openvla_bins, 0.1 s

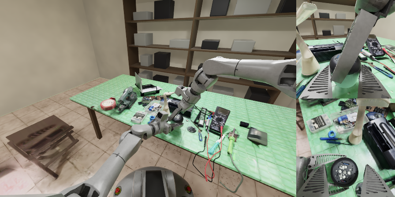R 189 116 797, -22 64 74, 80 -32 51, 116. L 189 152 805, 72 -6 69, 66 37 -66, 87. Base. Camera 609, -1 -86 -51

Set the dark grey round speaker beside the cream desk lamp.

128 127 128 128 128 128 244 128 128 128 129 127 128 172 128 128 128
